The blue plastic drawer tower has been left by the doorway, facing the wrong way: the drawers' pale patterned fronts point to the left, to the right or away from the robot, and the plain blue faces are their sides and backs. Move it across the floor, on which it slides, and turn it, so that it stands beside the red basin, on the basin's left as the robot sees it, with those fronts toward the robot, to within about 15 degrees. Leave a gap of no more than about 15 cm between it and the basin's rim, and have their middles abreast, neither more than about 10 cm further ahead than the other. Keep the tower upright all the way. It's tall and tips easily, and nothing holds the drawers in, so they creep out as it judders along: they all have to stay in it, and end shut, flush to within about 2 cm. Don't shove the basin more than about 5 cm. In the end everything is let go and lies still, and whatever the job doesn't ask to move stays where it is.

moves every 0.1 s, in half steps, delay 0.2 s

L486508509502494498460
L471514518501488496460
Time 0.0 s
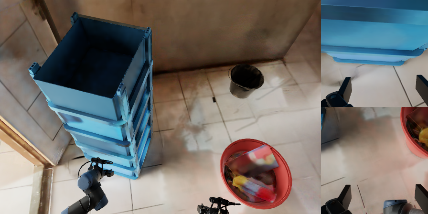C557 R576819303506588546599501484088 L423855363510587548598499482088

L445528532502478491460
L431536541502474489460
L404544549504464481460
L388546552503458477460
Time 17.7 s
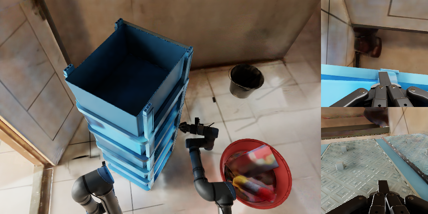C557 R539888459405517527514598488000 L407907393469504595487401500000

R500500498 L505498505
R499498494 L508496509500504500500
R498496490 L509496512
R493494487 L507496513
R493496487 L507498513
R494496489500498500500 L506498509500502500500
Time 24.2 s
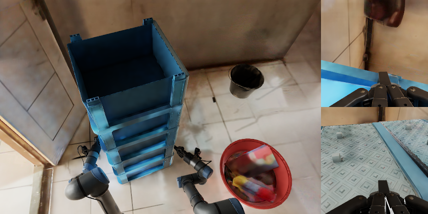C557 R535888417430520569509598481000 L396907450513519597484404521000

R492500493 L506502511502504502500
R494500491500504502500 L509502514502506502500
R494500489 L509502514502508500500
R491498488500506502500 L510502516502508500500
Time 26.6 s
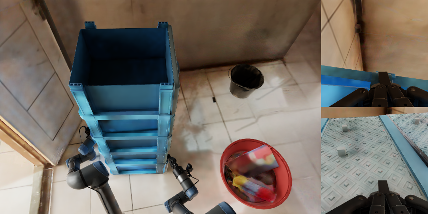C557 R523886398453514587501599485000 L407904480548510587494401516000

R473496479502508502500 L531504532500514498500
R473496479502506502500 L533502532500516498500
R471496480502506502500 L533504532502516498500
R473496479502506500500 L535502531502516500500
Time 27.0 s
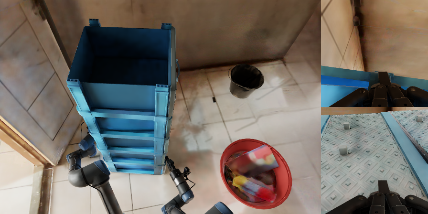C557 R520885395457513589500599486000 L410904486554510583495401515000

R473496481502506500500 L535502531502514500500
R473496481504506501500 L537502529500514500500
R472498482504506501500 L536502527500514498500
R470500482502506502500 L538504527500516498500
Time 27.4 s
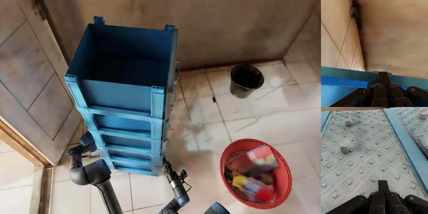C557 R517884392461511592499599488000 L415903492561509579496401514000

R470500484500506500500 L538504527500516498500
R470500484500506500500 L538502527500514498500
R470498484502508500500 L540502526500514498500
R470498484502508500500 L540502526500514498500
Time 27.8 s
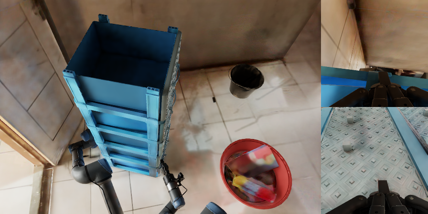C557 R512884389467509594498599490000 L421903498568508573496401515000

R468498486502508502500 L540504524500514498500
R468500486502506500500 L539504522500514498500
R467500487502506500500 L541504522498514498500
R468500486502508500500 L543502521498514498500
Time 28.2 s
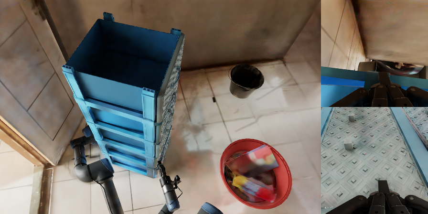C557 R508883386472508596497600491000 L426902502573507568496401515000

R469500488502508500500 L543502521498512498500
R467500489502508500500 L545502521500512498500
R467498491502508500500 L545504519500514498500
R472500492502506500500 L538504514500512498500
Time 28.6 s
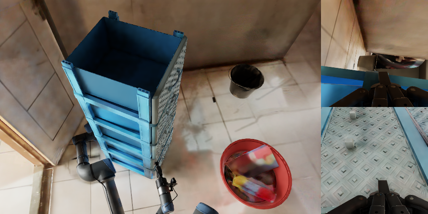C557 R504883384477506597497600493000 L431902506577508563497401516000

R478500494500506500500 L531506510500510498500
R500500500500500500500 L500500500500500500500
R500500500 L500500500
R504500501 L488502492
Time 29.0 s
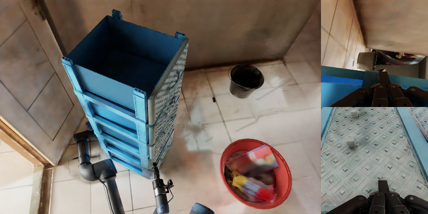C557 R500882383482505598497600494000 L435901509580507560497401515000

L498496502
L500504500
hold
L500504500
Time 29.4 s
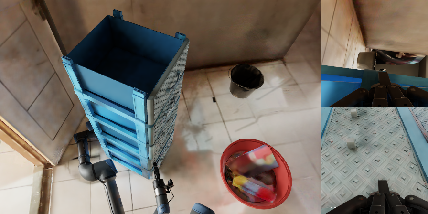C557 R501882383481505598497600494000 L434901508579507560497401515000

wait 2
R503490495497502495500 L487514488500498500500
R508480490493500487500 L476524474
R522464479487498478500 L475530460500496500500
R531458473484496473500 L483524457
R542448465480494465500 L494514471502500500500
R546444457478492462500 L499502486504502499500
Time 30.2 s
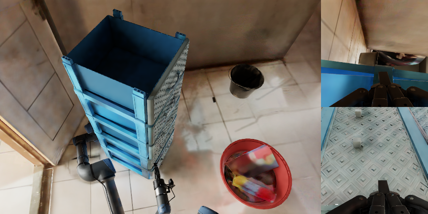C557 R504877380481514597509599487000 L431907502578507562497401516000

R549440451475490460500 L507496496504504499500
R548440449476490462500 L509502496502506500500
R548442445476488464500 L512502498502508500500
R547440443476488466500 L516502497504508499500
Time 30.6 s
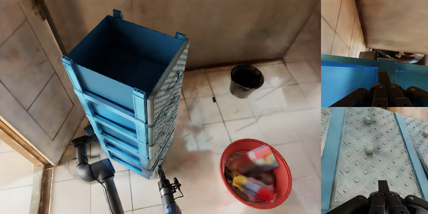C557 R512867372482534592534590474000 L431907501579506561497401514000

R554440437476488466500 L522502497504508499500
R556442435478488466500 L526502497504508501500
R562442427478486466500 L532500497502510500500
R564442425476486466500 L532500495502510500500
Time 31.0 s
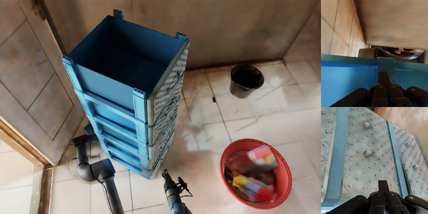C557 R520857362484549586552578465000 L432907501581504558497401512000

R568440418476484464500 L534500497500508500500
R572440413476484464500 L536500494502508500500
R577440408476482464500 L536500496500506500500
R580440405476482464500 L536496494502506500500
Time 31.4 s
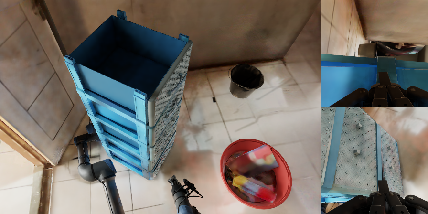C557 R534845346490566574574555461000 L437907501584504554498401511000

R582442405476480464500 L534500495500506500500
R584442404476480464500 L534494495502506500500
R586444406476480466500 L534498495500506500500
R588444406476478466500 L534500495500506500500
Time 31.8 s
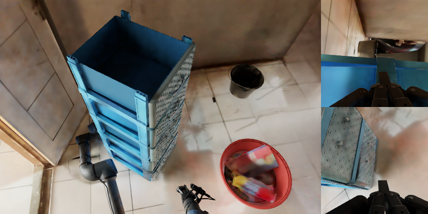C557 R549834328498578562588530464000 L442906500585504552498401510000

R582450413479478470500 L536500494500506500500
R575454421480478472500 L535496493500508500500
R562464438483482479500 L533498493500506500500
R554470448486486483500 L533498493500506500500
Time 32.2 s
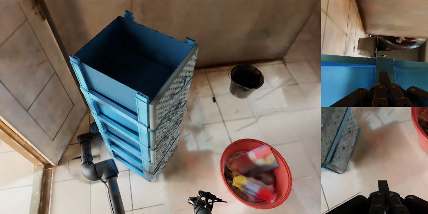C557 R564825312507586551596507474000 L446906500587504550498401511000

R538480465491490488500 L535494493502506500500
R528486476494494491500 L535494493502506500500
R512494491 L533494493502506500500
R503498497 L533500493500506498500
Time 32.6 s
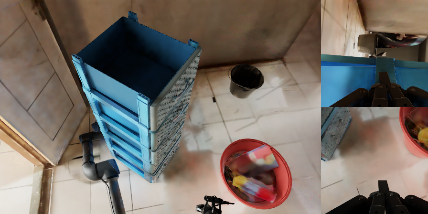C557 R573820305512588546598497481000 L451905499588504548499401510000

L533500493500506498500
L535500491500508500500
L535500491500508500500
L535500491500506500500
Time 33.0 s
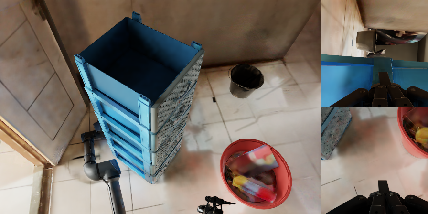C557 R573820304512588545598496482000 L455905499589503545498401510000

L535496491500506500500
L533500491
L533494491500506500500
L533494491502506500500
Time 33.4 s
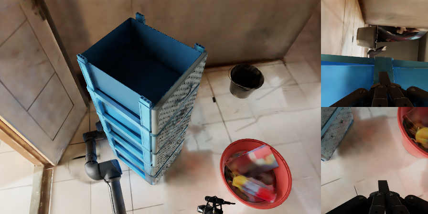C557 R573820304512588545598496482000 L460905498590504543499401511000

L533494491502506500500
L533498491500506500500
L534500489500506498500
L534498489500508500500
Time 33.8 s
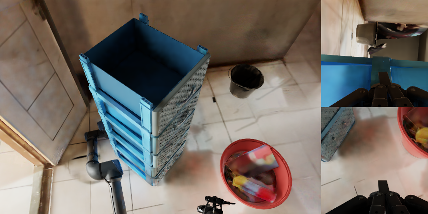C557 R573820304512588545598496482000 L464904497591503541499400510000

L534496489502508500500
L532500489500506500500
L500500500500500500500
L500500500
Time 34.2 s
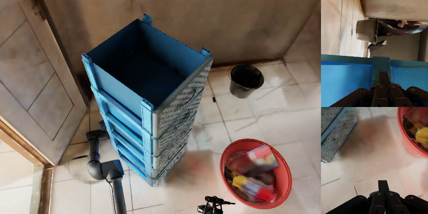C557 R573820304512588545598496482000 L467904496592503539499401510000

L490500502
L494498501
L494496501
hold
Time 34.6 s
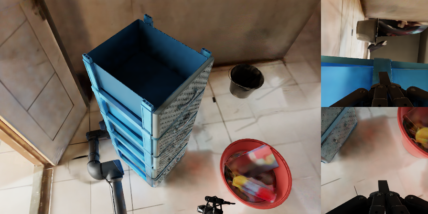C557 R573820304512588545598496482000 L467904496592503539499401510000

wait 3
L495510495
L492520490
L497516486
L506500489
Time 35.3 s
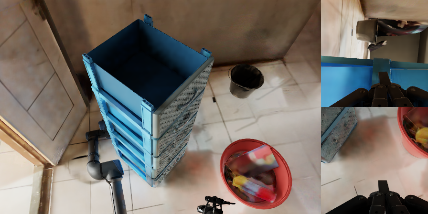C557 R573820304512588545598496482000 L466906496592503539499401511000

L510492492502502500500
L511494494
L511494494502504500500
L511500494
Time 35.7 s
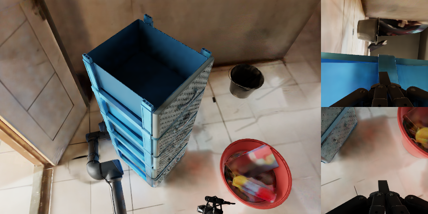C557 R573820304512588545598496482000 L466907494592503538499401510000

L513496493502504500500
L515498495502506500500
L521496493502508500500
L527496492502508500500
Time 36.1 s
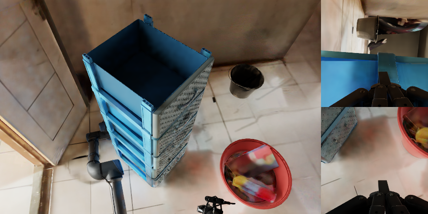C557 R573820304512588545598496482000 L467907493593502537499400509000

L530496489
L532496489500506498500
L532496489
L532494489500506500500
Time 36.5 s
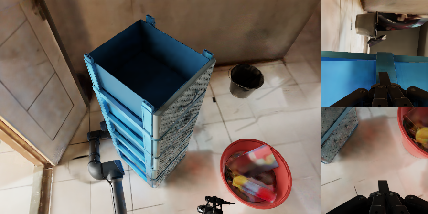C557 R573820304512588545598496482000 L470906493594502534499400509000

L532496489
L532492489502506500500
L532490489502506500500
L532494487502506500500
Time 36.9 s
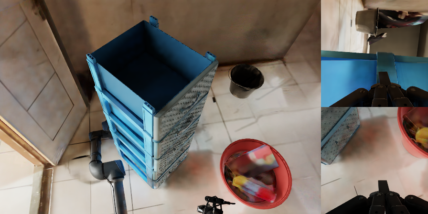C557 R573820304512588545598496482000 L475906491595502532499400509000

L532496487500506500500
L534492487500506500500
L532494489500506500500
L532494487
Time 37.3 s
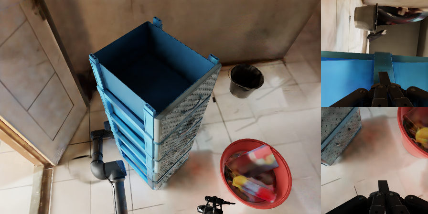C557 R573820304512588545598496482000 L479906490596502529499400509000

L534490487502506500500
L532494487500506500500
L532492487500506500500
L532494487500506500500
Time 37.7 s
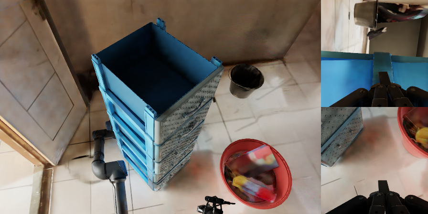C557 R573820304512588545598496482000 L484905488596501527499400509000

L532492487502506500500
L532490485502506500500
L532494485500506500500
L532496485500506500500
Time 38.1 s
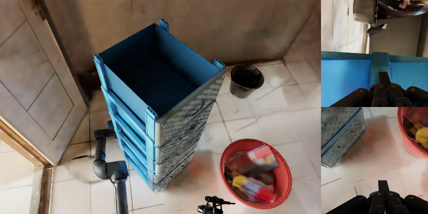C557 R573820304512588545598496482000 L487904487597501525499400509000

L500500500500500500500
L500500500
L480500510
L487502507
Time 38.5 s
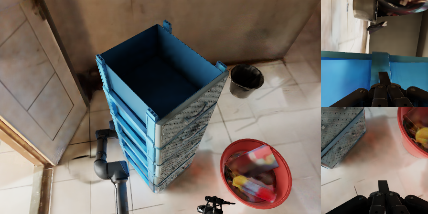C557 R573820304512588545598496482000 L489904486597501524499400509000

L493502504
hold
hold
hold
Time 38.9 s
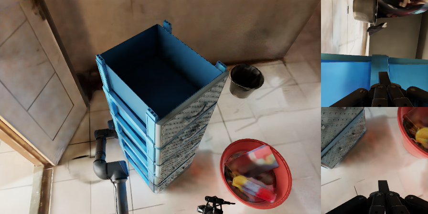C557 R573820304512588545598496482000 L488904487597501524499400509000

hold
L502508502
L505516503
L508514498
L512506491
L512500487500502500500
L510494490
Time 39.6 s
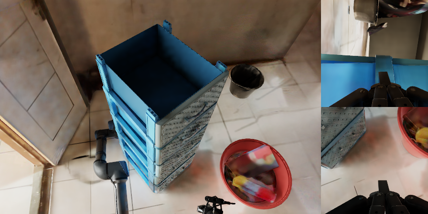C557 R573820304512588545598496482000 L488907487597501524499400509000

L509494492
L509494492
L509494492502502500500
L510492492
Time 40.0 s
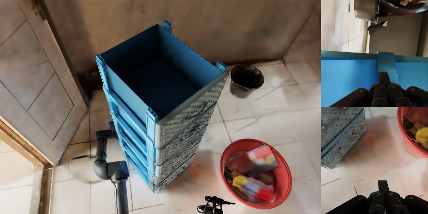C557 R573820304512588545598496482000 L490907485597501523499400509000

L514494487
L517496484
L519494484502504500500
L521492483
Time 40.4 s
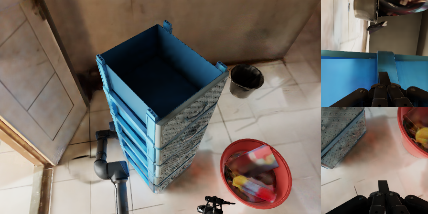C557 R573820304512588545598496482000 L490907485597501523499400509000

L522492479502506500500
L524494477
L525492474500506500500
L527490474502506500500
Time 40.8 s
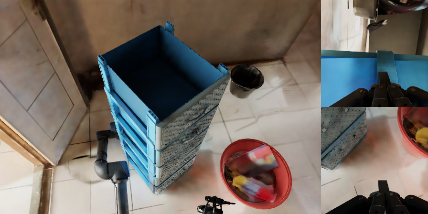C557 R573820304512588545598496482000 L492907482598501522499400509000

L527490474502506500500
L527490472502506500500
L500500500500500500500
L500500500
